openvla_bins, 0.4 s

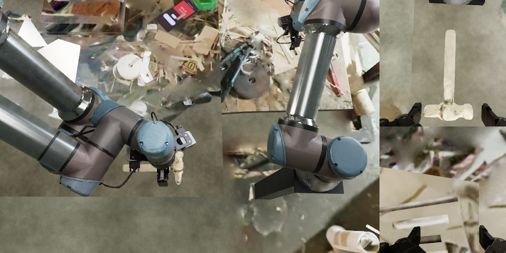R 495 -422 1542, 3 44 90, -19 -88 44, 88. L -77 114 960, 0 29 96, -1 -96 29, 88. Camera 1357, 0 -30 -95

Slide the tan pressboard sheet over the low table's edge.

135 155 119 128 130 136 255 128 128 128 128 128 128 255
